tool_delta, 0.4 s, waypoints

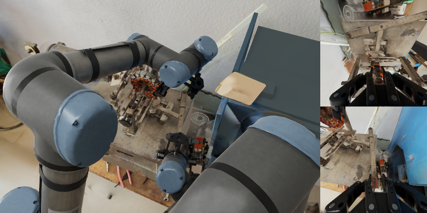R 68 917 461, 14 77 62, 98 0 -22, 38. L -11 811 672, -48 86 18, -35 0 -94, 30. Camera 951, 0 81 59, 100 0 0

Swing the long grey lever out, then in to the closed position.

R500507500500500500501 L497499482500536501470
